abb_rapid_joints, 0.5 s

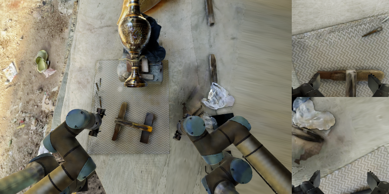R joints 117 -105 125 -109 -91 -27, 253 -200 192, -2 -2 -100, -82 58 0, 87. L joints 35 -102 121 -111 -92 57, 324 233 204, -1 -3 -100, 93 -36 0, 87. Camera 268 -10 1104, 19 -2 -98, -10 -99 0
T_ROB_R: MoveAbsJ [117.3,-105.4,124.9,-108.9,-91.1,-26.8], vmax, fine, tool0;
T_ROB_R: g_MoveTo 87.2;
T_ROB_L: MoveAbsJ [35.4,-101.9,121.3,-110.5,-92.0,57.3], vmax, fine, tool0;
T_ROB_L: g_MoveTo 87.3;

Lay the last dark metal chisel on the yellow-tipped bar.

Stop;
